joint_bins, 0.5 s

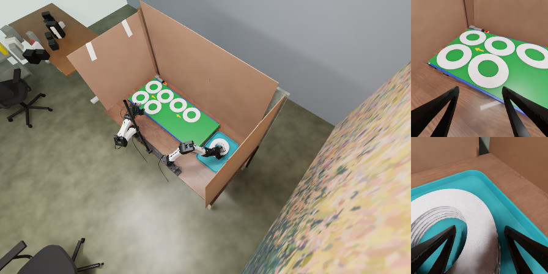R joints -39 127 72 15 -11 -6, 452 -577 41, 70 -37 -61, -47 -88 -1, 80. L joints 28 28 30 -36 0 0, 207 355 210, 75 37 -55, 45 -90 0, 72. Camera -278 -984 2001, 34 30 -89, 66 -75 0

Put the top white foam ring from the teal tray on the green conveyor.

128 128 128 129 128 128 206 128 128 128 128 128 128 197
